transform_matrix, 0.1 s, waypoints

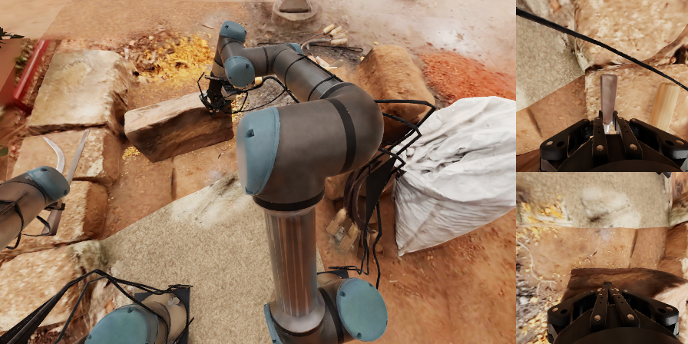R 678 81 179, -12 33 -94, -29 89 35, 1. L 348 574 154, 16 -1 -99, 2 100 -1, 22. Camera 77 -4 831, 45 -9 -89, -10 -99 5
right matrix: -0.951 -0.285 -0.120 0.678 -0.309 0.893 0.328 0.081 0.014 0.349 -0.937 0.179; gripper: 0.001
left matrix: -0.987 0.017 0.159 0.348 0.015 1.000 -0.013 0.574 -0.159 -0.011 -0.987 0.154; gripper: 0.022

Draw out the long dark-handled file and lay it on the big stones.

right matrix: -0.954 -0.279 -0.107 0.674 -0.299 0.895 0.330 0.080 0.003 0.347 -0.938 0.178; gripper: 0.000
left matrix: -0.989 0.016 0.148 0.354 0.015 1.000 -0.012 0.576 -0.148 -0.010 -0.989 0.145; gripper: 0.000
